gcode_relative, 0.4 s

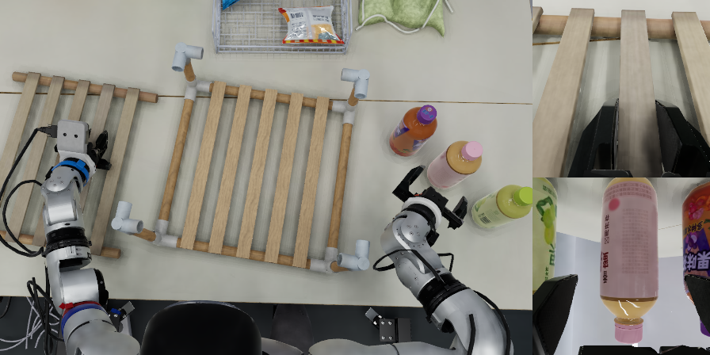R 294 -354 108, 64 -56 -53, 65 76 -1, 80. L 417 280 19, 84 -12 -54, -14 -99 1, 24. Camera 75 -54 947, 26 0 -96, 1 -100 0

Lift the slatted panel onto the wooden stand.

T1 G91 G1 X-0.2 Y0.5 Z-0.9 A0.0 B0.0 C0.0 S80.7
T2 G91 G1 X0.3 Y0.7 Z16.4 A0.1 B0.0 C0.0 S8.1
